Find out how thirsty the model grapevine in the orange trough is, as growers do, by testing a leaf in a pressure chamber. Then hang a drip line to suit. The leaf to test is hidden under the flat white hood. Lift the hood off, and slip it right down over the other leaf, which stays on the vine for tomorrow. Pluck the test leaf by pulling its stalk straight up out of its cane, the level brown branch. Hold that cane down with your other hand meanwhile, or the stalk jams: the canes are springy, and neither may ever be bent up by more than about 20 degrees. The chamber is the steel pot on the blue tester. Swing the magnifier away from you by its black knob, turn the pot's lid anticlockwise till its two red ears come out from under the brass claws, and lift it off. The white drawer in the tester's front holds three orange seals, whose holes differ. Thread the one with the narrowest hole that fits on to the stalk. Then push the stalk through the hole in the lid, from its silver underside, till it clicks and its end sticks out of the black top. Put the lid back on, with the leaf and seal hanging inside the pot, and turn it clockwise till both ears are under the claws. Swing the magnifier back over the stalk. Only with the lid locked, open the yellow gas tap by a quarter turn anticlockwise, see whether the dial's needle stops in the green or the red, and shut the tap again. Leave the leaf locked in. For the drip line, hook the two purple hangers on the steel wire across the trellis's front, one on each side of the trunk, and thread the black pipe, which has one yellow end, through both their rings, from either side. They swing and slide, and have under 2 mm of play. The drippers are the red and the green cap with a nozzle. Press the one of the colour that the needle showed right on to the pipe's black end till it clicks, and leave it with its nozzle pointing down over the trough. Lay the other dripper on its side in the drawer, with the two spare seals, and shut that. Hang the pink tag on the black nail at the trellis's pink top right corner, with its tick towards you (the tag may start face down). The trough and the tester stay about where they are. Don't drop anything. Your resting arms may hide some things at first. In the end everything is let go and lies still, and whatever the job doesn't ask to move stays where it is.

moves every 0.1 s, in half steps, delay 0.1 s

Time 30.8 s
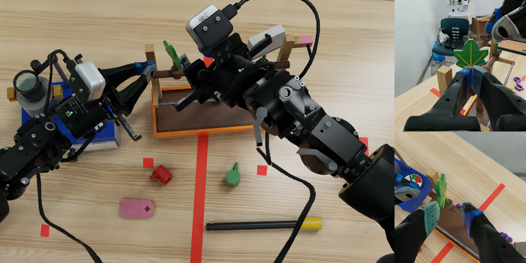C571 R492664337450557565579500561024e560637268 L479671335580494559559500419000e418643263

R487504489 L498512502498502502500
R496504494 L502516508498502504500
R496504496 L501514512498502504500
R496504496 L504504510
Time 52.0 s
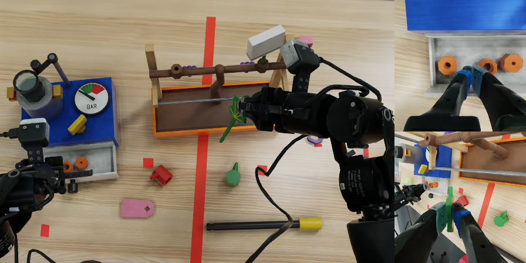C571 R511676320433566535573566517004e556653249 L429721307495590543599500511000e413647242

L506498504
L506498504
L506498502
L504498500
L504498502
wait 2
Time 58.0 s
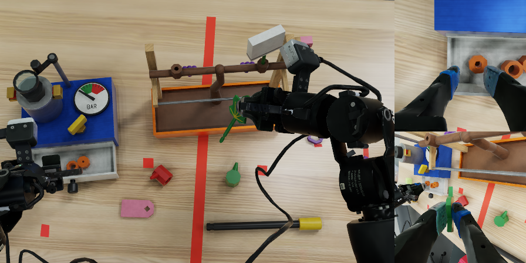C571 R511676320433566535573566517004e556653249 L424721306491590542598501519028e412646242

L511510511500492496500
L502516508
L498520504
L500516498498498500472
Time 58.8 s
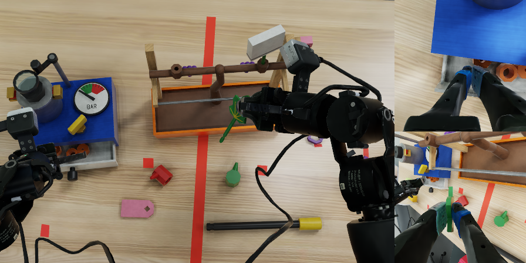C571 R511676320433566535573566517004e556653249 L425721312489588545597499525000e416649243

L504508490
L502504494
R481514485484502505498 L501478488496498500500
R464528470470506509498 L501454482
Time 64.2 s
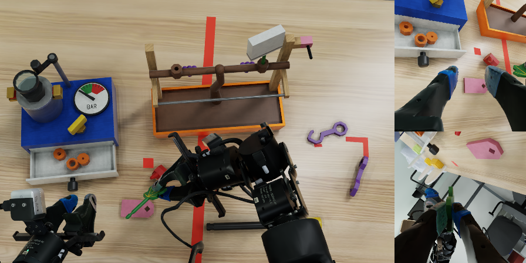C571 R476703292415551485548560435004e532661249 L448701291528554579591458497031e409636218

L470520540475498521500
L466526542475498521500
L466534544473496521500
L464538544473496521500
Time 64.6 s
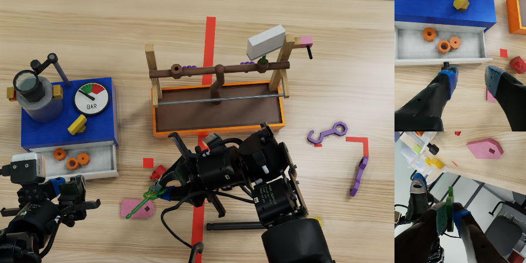C571 R476703292415551485548560435004e532661249 L441706299517572567596473505031e408639226

L468534544477498519500
L474530535479498517500
L479524527483498513500e520526533
L491514514490498506500e515518515
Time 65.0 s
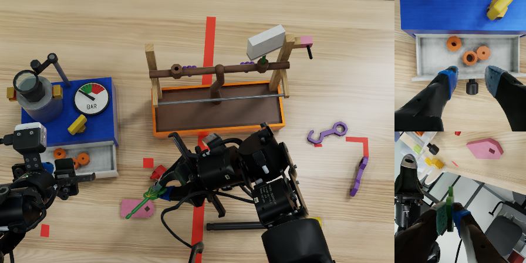C571 R476703292415551485548560435004e532661249 L434712306505584554599488510031e409643235

L494514508492498504500
L491514512490500506500
L491514512490498506500
L492512510492498504500
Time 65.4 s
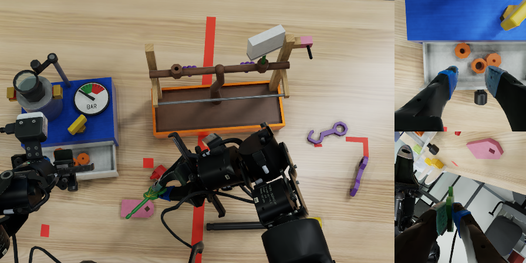C571 R476703292415551485548560435004e532661249 L432714309500587549599494511031e411646239

L494512506492500504500
L494512506492500504500
L496512508494500504500
L496510506494500504500
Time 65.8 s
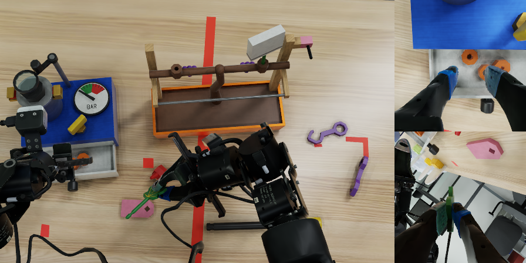C571 R476703292415551485548560435004e532661249 L429716311496589545599498513031e413647243

L500508502
L502504500
L504504496
L504504496
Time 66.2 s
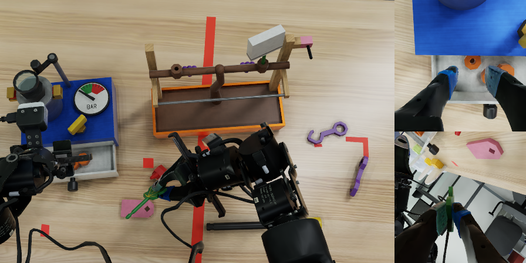C571 R476703292415551485548560435004e532661249 L429717312495590543599500513031e414647244

L504504496
L504504496
L504502496
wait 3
L500512506500492500500
L501522514502482498500
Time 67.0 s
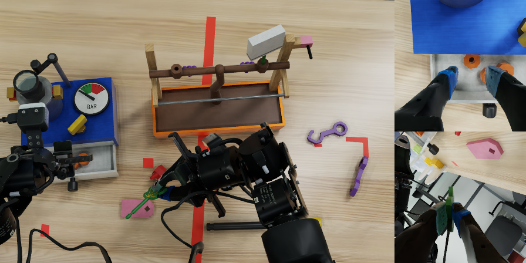C571 R476703292415551485548560435004e532661249 L429718312495590542599500514031e414648245

L501520516502488498500
L499514512
L494506500
L495502486500498502500
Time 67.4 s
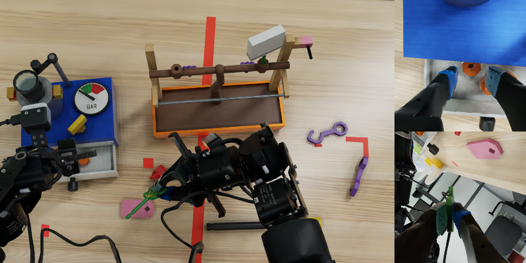C571 R476703292415551485548560435004e532661249 L429721313492590542598499520031e417650246

L497498482
L501500478
L499498486e503506482
L498494496e505506488
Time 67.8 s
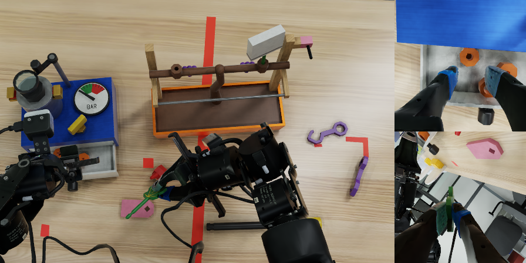C571 R476703292415551485548560435004e532661249 L430722310492590542598500520031e417650244

L498490502
L504492508
L503494514
L501496512
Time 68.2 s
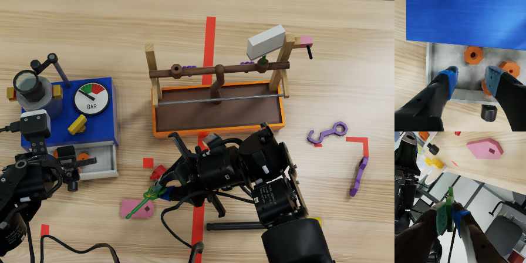C571 R476703292415551485548560435004e532661249 L430721310491591541598500520031e417651243

L500496510
hold
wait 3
L498504506504498498500
L498508510506496500500
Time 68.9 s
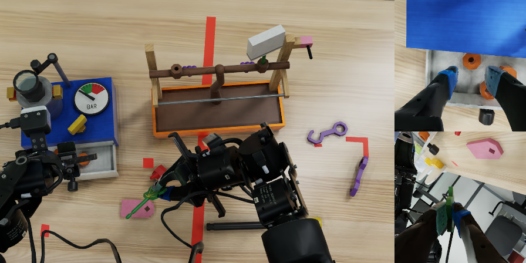C571 R476703292415551485548560435004e532661249 L430720311492590542598500520031e418651244

L498512508506496502500
L498512508
L496512508
L496506508
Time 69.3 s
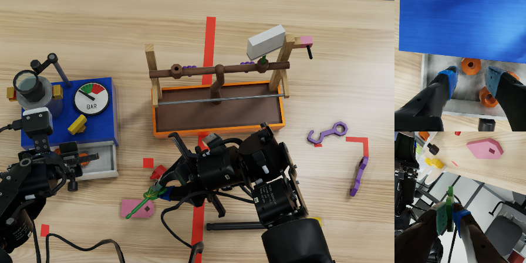C571 R476703292415551485548560435004e532661249 L430723313491589544598499522031e419652244

L498502506502500500469
L500500504502500500469
L500498502502500500480
L500498502502500500480
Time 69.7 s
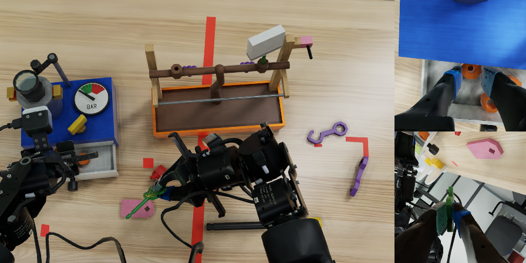C571 R476703292415551485548560435004e532661249 L429724314491589545597499522021e420653245

L500500502502500500480
hold
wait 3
L498474492
L497450484498498502490
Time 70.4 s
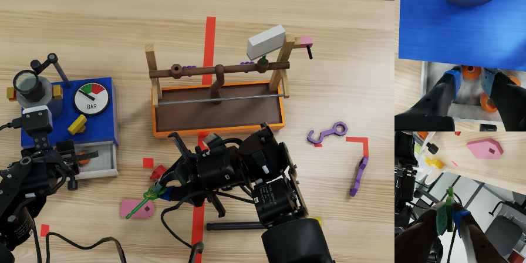C571 R476703292415551485548560435004e532661249 L430723314491588546598499522021e419652244

L501442480502498498490
L509446480506500494490
L523466469515504487490
L534478464527508479490e500498422
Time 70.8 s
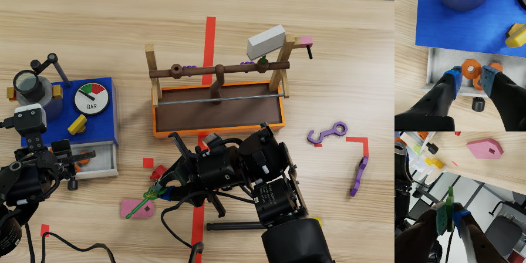C571 R476703292415551485548560435004e532661249 L431712311493586550597495522021e415649238

L536488452527508477490e508496414
L532486452527504477490
L532486454527504477490
L530486454527504477490
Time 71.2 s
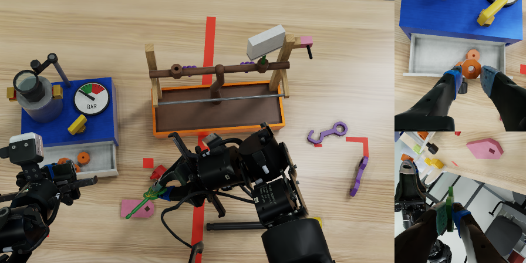C571 R476703292415551485548560435004e532661249 L438708304509573568596476513021e415647224

L530488454527504477490
L526490455527504479490
L528492453525506479490
L526494453525506479490
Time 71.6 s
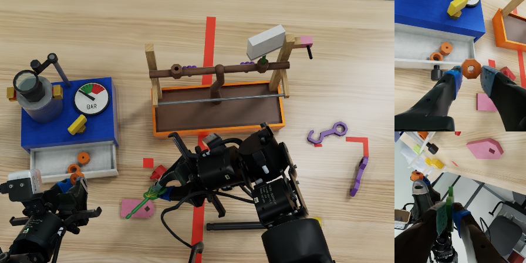C571 R476703292415551485548560435004e532661249 L445704297523552582590457502021e417644214

L528492455525506479490
L530496452525504479490
L530494454525506479490
L530494456525506479490
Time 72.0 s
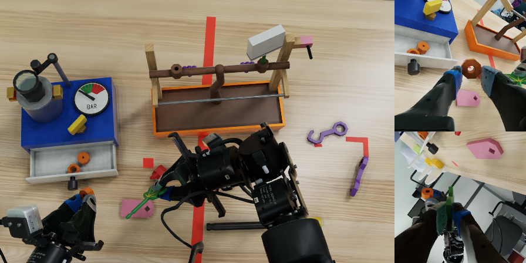C571 R476703292415551485548560435004e532661249 L451700289533528590582445487021e421644209

L528492459527506479490
L528494461525506479490
L515498479513502487490
L513500483512502491490
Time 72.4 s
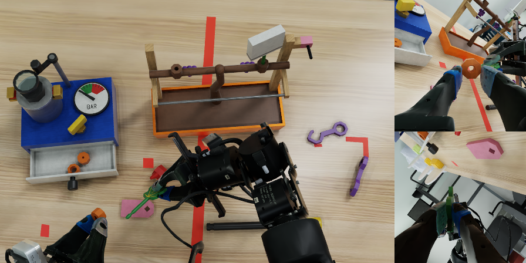C571 R476703292415551485548560435004e532661249 L456698281539505592573437473021e425647208

L517494483515504489490e499514520
L517498481511504489490e495514522
L517498485510506494490
L512502495508502498490
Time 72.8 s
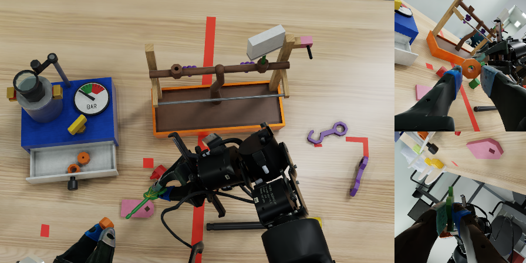C571 R476703292415551485548560435004e532661249 L460696278540493591567434466021e426649211

L514504503
L516504505502502498490e497510520
L516504505e495510522
L514506505504504500490
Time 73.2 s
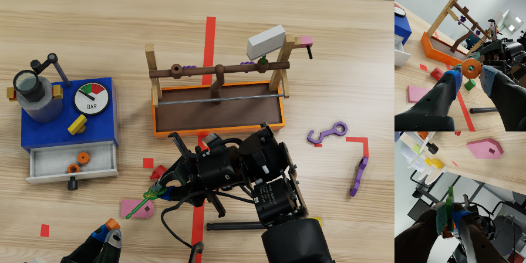C571 R476703292415551485548560435004e532661249 L463696277541489591565433463021e427651213

L504504504
L502504502
hold
hold
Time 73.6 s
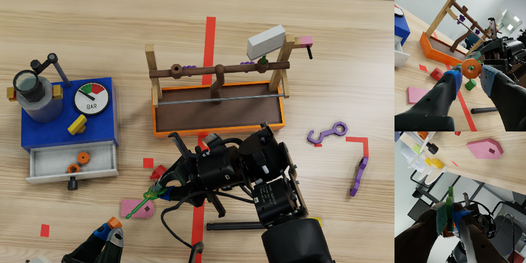C571 R476703292415551485548560435004e532661249 L463697278541488590565434462021e427652214

hold
L506502504
L508504506
L512504507498502500490
L514506507
L512504507
